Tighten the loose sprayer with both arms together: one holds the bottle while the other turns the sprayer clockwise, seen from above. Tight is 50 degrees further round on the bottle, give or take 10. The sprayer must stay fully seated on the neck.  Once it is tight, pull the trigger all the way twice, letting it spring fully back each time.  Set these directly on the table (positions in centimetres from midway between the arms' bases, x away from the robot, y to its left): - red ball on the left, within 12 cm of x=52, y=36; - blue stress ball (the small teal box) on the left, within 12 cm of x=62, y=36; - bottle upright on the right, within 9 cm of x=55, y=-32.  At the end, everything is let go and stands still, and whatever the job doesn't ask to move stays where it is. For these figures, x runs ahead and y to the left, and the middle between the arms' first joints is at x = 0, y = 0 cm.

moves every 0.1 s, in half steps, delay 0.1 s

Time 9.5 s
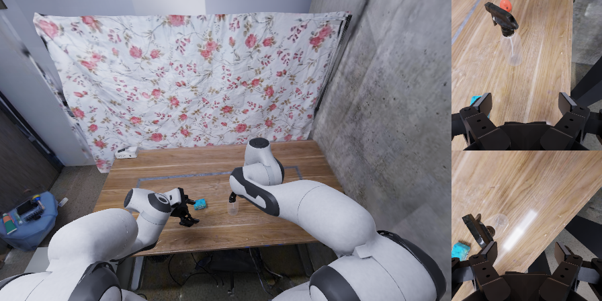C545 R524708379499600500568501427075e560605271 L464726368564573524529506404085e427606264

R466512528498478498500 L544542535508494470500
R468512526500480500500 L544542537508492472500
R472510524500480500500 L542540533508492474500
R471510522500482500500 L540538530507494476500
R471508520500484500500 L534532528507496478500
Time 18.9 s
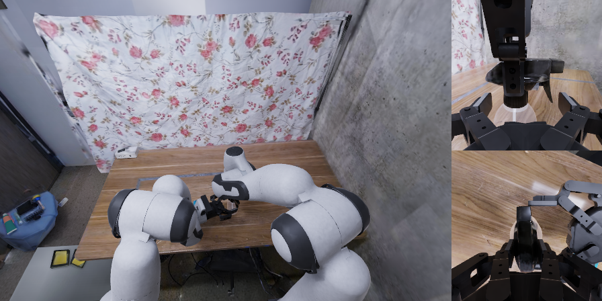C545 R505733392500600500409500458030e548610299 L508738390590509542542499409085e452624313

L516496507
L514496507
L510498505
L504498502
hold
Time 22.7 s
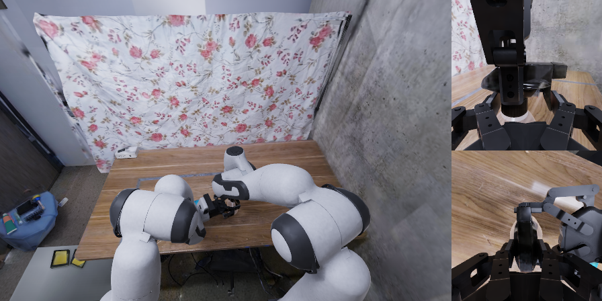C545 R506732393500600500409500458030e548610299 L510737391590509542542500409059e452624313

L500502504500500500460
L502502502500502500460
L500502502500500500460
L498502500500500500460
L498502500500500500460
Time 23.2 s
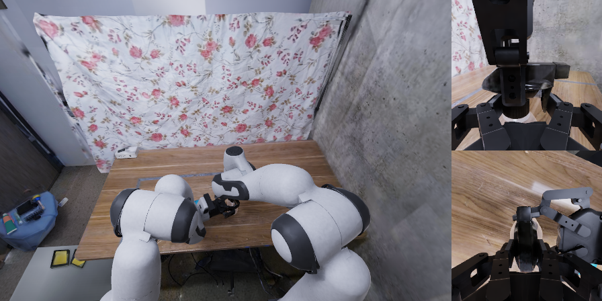C545 R505732392500600500409500458030e548610299 L511737392591509542542500409049e452624313

L498502500500500500460
hold
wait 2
L498502498500500500537
L500502496500500500537
L498502496500500500537
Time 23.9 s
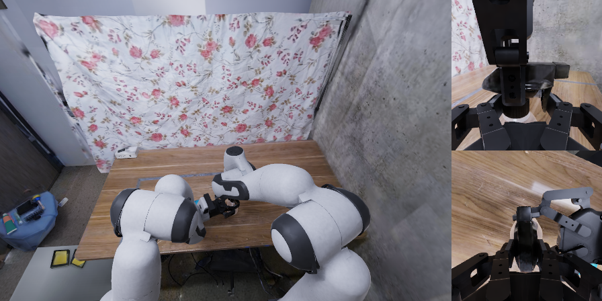C545 R506732393500600500409500458030e548610299 L511737391591509541542500409052e452624313

L500500498500500500529
R494500498 L477496491500500500520
R496500498 L451494479500500500512
L432492472
L431494474
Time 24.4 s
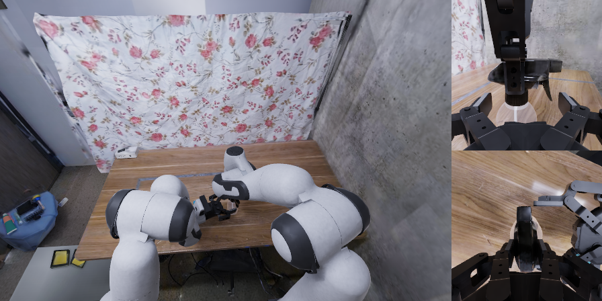C545 R506733393500600500409500458030e548610299 L504737389590509542542500409085e450622312

R508478500500498500490 L453502489495502516500
R516454503500496500490 L466506498488504529500
R542456505500482500490 L475502511484504537500
R560478506500470500490 L471504514486504535500
R570504508500468500490 L465518516486504537500
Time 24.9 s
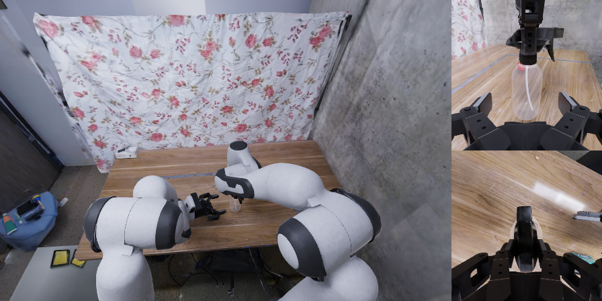C545 R511725393500600500414500449030e551608295 L492738388587530539541501409085e445616304

R566504510500468500490 L467516516484504537500
R564496510500470500490 L469510518484504537500
R566498508500470500490 L469508518486504537500
R568500506500468500490 L465514518486502537500
R566500508500468500490 L467512518486502537500
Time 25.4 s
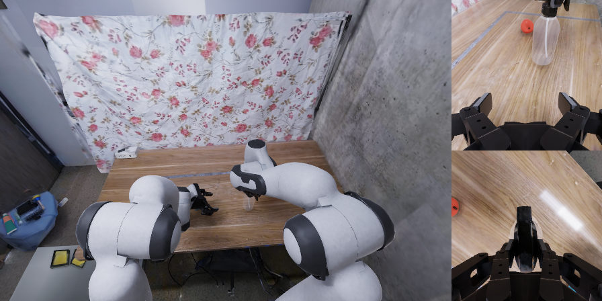C545 R529726396500600500432500426030e555608294 L482743392572562531537503407085e445614299

R564498508500470500490 L467510516486504537500
R564498508500472502490 L465510518484504537500
R558498506500474502490 L463512518484502537500
R552498507500476502490 L465514520486502537500
R544498507500478500490 L465512520486502537500
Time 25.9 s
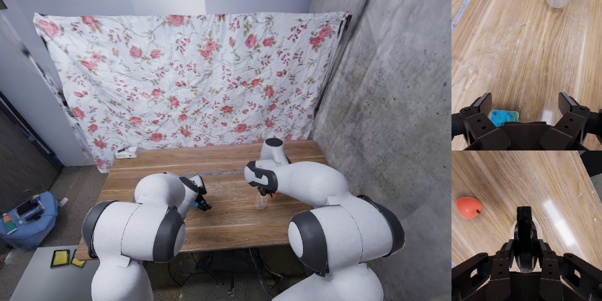C545 R546726398500600500454500411030e558608294 L472746396547586519534502406085e448614299

R542500507500478500490 L465510520486502537500
R536506506500482500490 L465510520486502537500
R528512506500486502490 L471508518488502531500
R514510505500490502490 L481506513491502521500
R504512502 L483502511493502518500
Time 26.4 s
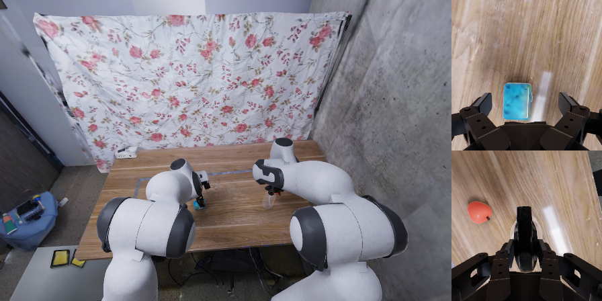C545 R556728399500600500470500405030e559608295 L464749400520598507531501405085e453617302

R502514502 L483502509493502518500
R502518502 L487502511495500518500
R502516502 L489502511495500514500
R500512502 L487502509495502514500
R498510500 L487502511495502514500
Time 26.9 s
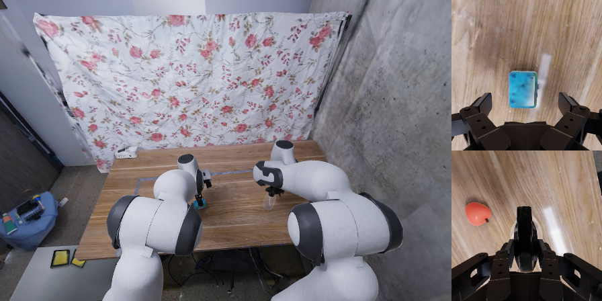C545 R557731399500600500471500404030e559608298 L460751401506600501530499405085e457619305

R498512500 L491500511497500512500
R498506502 L498500506500500506500
R498502502
hold
L502498502
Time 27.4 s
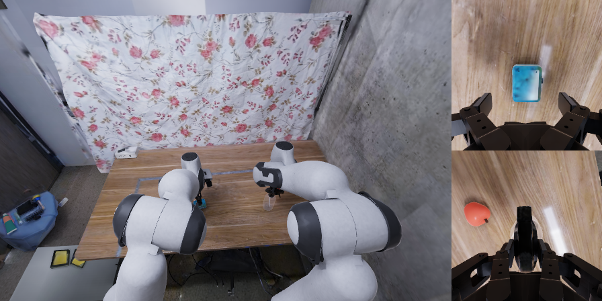C545 R557733399500600500471500404030e558609298 L458751402500600499530499405085e459621306

L502498502
hold
hold
hold
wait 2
R500502500500500500540 L500518498500502502500
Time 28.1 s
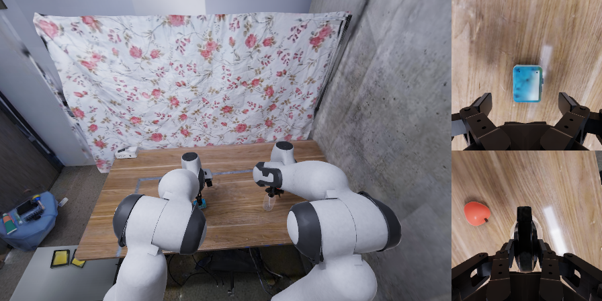C545 R557733400500600500471500404030e558609298 L458751402500600500529500404085e459621306

R500502500500500500540 L500538496
R500502500500500500540 L500550498500504500500
R500498500500500500531 L502548500500506498500
R500466500500500500523 L500536502
R500438498500500500515 L502532502
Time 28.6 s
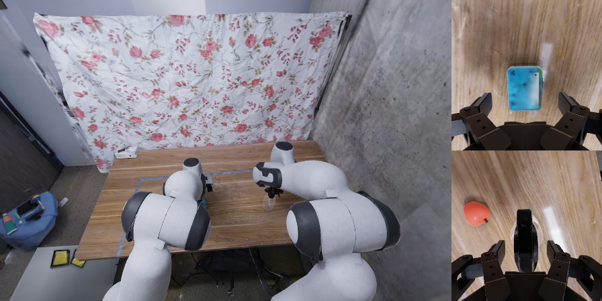C545 R557733400500600500471500404060e558609298 L458760401499600499526499404085e461624310

R500442498500500500506 L502522504
R506450502500498498500 L502520504
R511452513 L502520504
R511450513498496498500 L502522502
R521466523498482500515 L502524504
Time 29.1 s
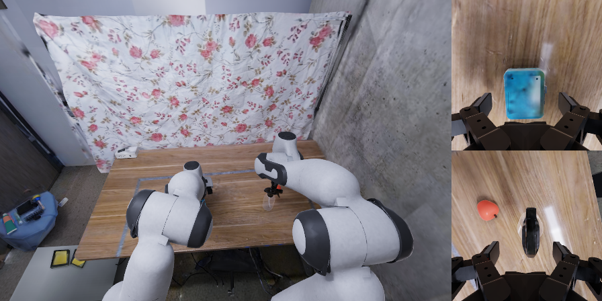C545 R557718402500600501472500404070e560607294 L458765401499600499526499403085e462627312

R528492540500468500515 L504524504
R537502558500466500511 L502516504500500498460
R536500560500466500500 L502510502500500498460
R533504554498464500500 L502500502500500498460
R531508550498464500500 L502500502500500498460
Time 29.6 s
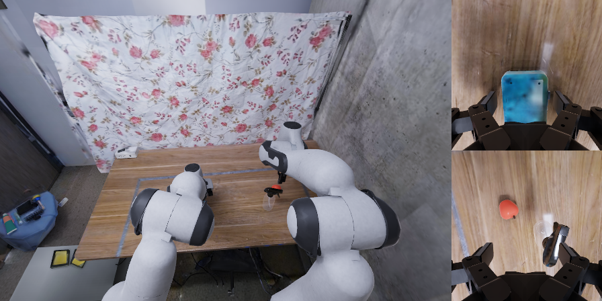C545 R565716413500600501502501400085e559610302 L458769401499600499526500403068e463629314

R526518542498466500500 L502502502500500500460
R522524537500468500500 L502502500500500500460
R516540529500482502500 L502502500500500500460
R516552529 L500502500500500500460
R511558519 L500502502500500500460
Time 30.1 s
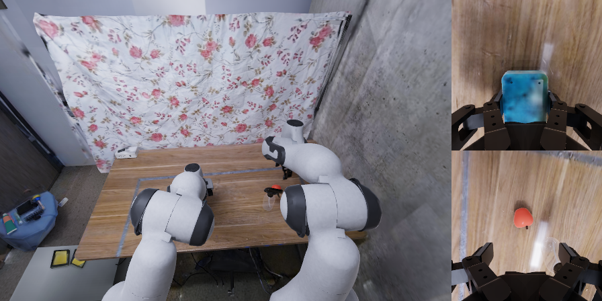C545 R571724423500600500526500403085e559615313 L458769401499600500526500403049e463629314

R505556512
R498546504
R500544502
R502542500
R502536500
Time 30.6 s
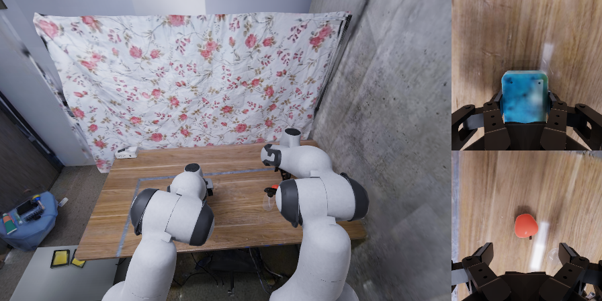C545 R572738425500600499526500403085e558620321 L458769401499600500526500403049e463629314

R500520500
R498514500
R498514500
R500520500
R502514502
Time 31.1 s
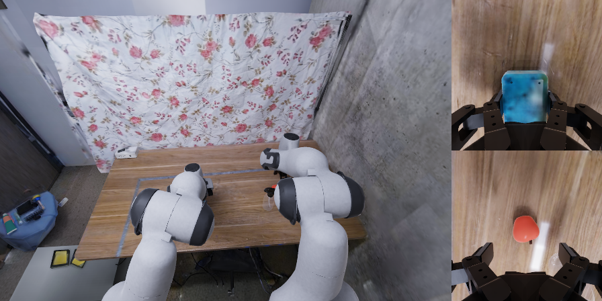C545 R572744425500600500526500403085e558622324 L458769402499600500526500403049e463629315

R502508502
R500508500
R500514500
R500514500
R500506502
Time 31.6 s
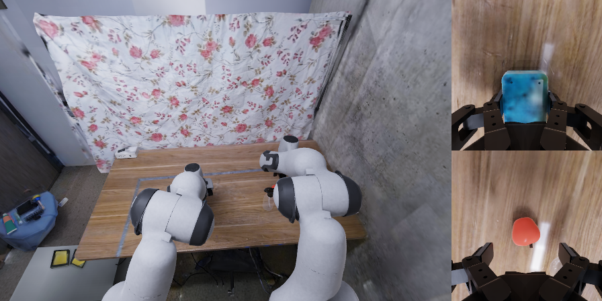C545 R572748425500600500526500403085e558623326 L458769402499600500526500403049e463629314

hold
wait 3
R500518500 L496472500
R500536500 L492444502
R500550502 L470436506
R500546502 L449454509
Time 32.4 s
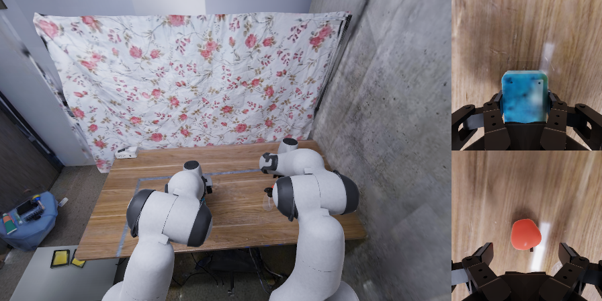C545 R572753425499600499526500403085e558625328 L456762403499600500526500403049e461627313

R500534502 L435488512
R502530502 L439498516
R502532502 L443498519
R500532502 L439498518
R498526502 L439498516
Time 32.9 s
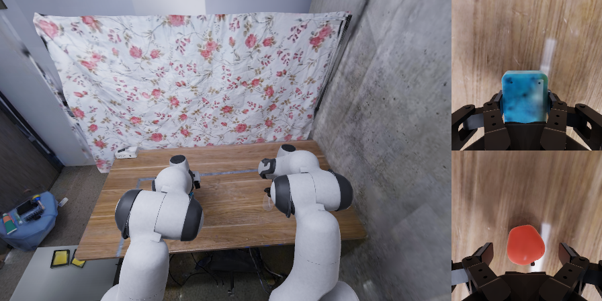C545 R572763425499600499526500403085e558629333 L440759407499600500526500404049e455626314

R500522504 L443498519
R500512502500500500460 L443498519
R502506502500500500460 L443498519
R500500502502500500460 L441498518
R500500502502500500460 L443498519
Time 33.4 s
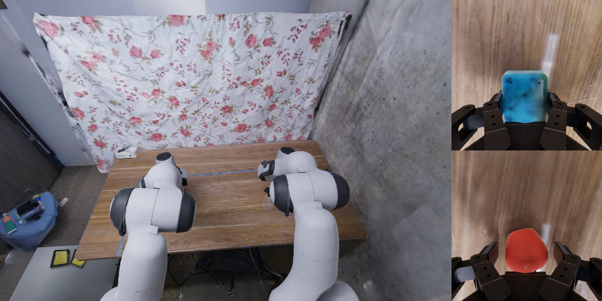C545 R572767426499600500526500403067e558632335 L423759411499600500526500404049e450628319

R500500498500500500460 L445498519
R500500498500500500460 L445498519
R500500498500500500460 L451496517
R500500498500500500460 L453496517
R500500498500500500460 L461502514
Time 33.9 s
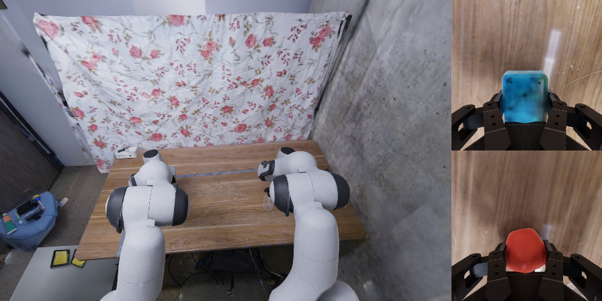C545 R572767426499600500526500403042e558632335 L407759415499600499526500404049e444632324

R500500498500500500460 L465508514
L484506507
L492510506
L496514504
L490518505
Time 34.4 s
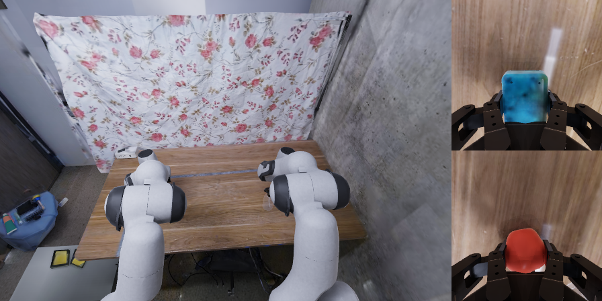C545 R572767425499600500526500403042e558631335 L401762417499600499526499403049e441635327

L494516506
L502510504
L504510502
L500510502
L500510502
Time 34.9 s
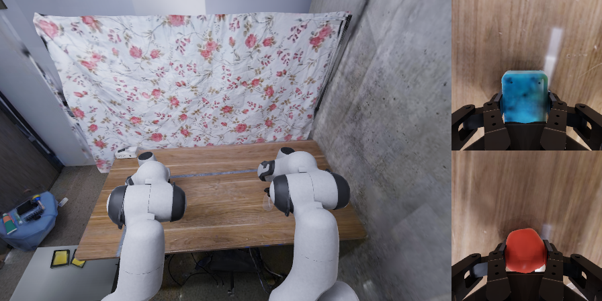C545 R572767425499600500526500403042e558631335 L400767418499600499526499403049e440638329

L502508502
L502508502
hold
L502496504
L502496502
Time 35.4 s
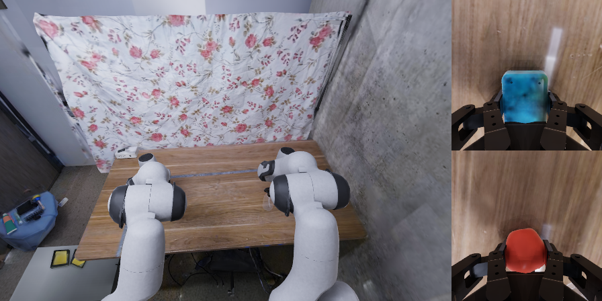C545 R572767425499600500526500403042e558631334 L400769418499600499526500403049e440639330

hold
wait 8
R496470502 L500500500500500500531
R494440502 L500500500500500500531
R494444500 L500500500500500500531
R478460501 L500500500500500500523
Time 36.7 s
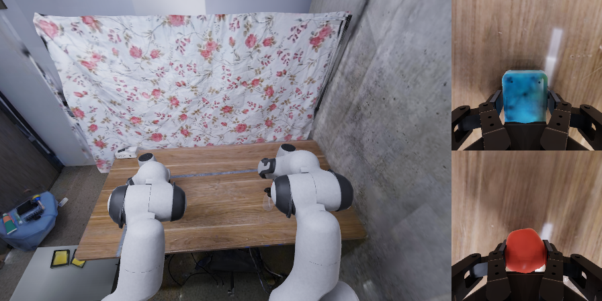C545 R571759426499600501526501403042e558629332 L400768418500600500526500403061e440639330

R460472506 L500500500500500500515
R466476506 L500500500500500500507
R461482508 L500470500
R457498507 L500440500
R461502510 L500450498
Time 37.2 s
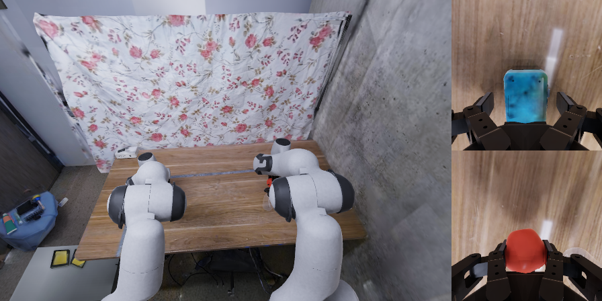C545 R562753427499600500526501403042e555625328 L400765419500600500526500403080e440637329

R459498510 L489458491
R467500508 L477460489
R463500510 L479452491
R445500511 L469456482
R443500511 L455478477
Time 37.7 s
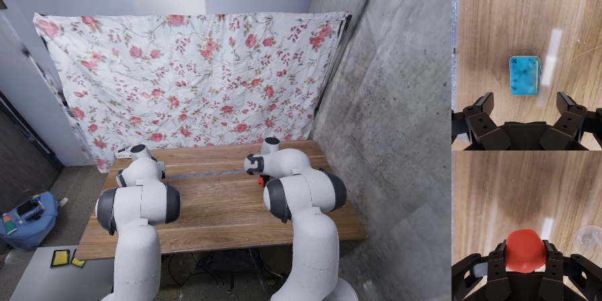C545 R550753429499600500526501404042e551627329 L396751417500600500526500403080e438630323

R435500510 L443482475
R431502508 L443472477
R436500504 L447470477
R436500500 L447476477
R436500496 L445478475
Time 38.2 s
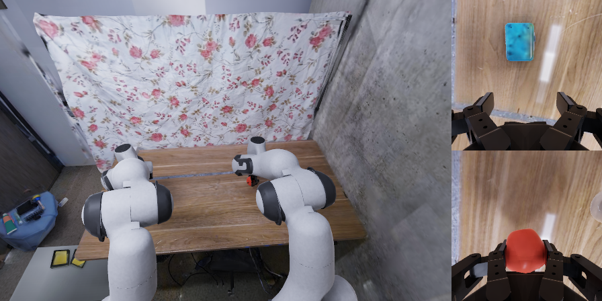C545 R532753431499600500526501403042e546629330 L382745411500600500526500404080e434626319

R434502494 L445476475
R436502492 L447474477
R436500490 L449476477
R437498486 L453478481
R437500484 L453480481
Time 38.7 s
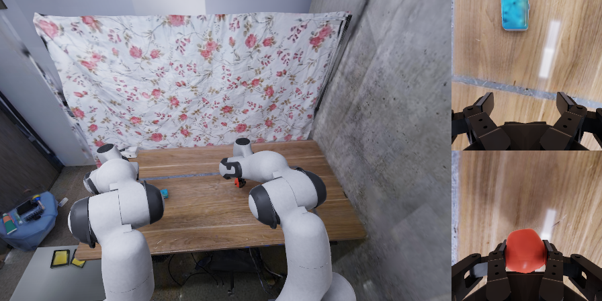C545 R515753428499600500526501403042e540629329 L368739404500600500526500404080e429624316

R437502482 L459480483
R437502480 L461482484
R439500478 L467484486
R439500476 L467486486
R441500476 L471486488
